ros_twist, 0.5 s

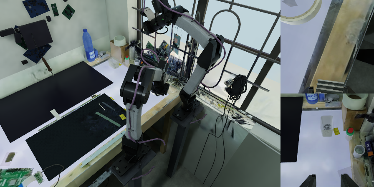R 368 -220 406, 81 0 -58, 1 -100 1, 20. L 154 -149 115, 18 -42 -89, -93 -38 -1, 22. Camera -330 493 856, 52 -51 -69, -70 -72 0

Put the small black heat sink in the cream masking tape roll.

right_twist: {linear: {x: 0.000, y: 0.000, z: 0.000}, angular: {x: 0.00, y: 0.00, z: 0.00}}
right_gripper: {position: 0.020}
left_twist: {linear: {x: 0.076, y: -0.077, z: -0.023}, angular: {x: 0.07, y: 0.03, z: 0.10}}
left_gripper: {position: 0.016}
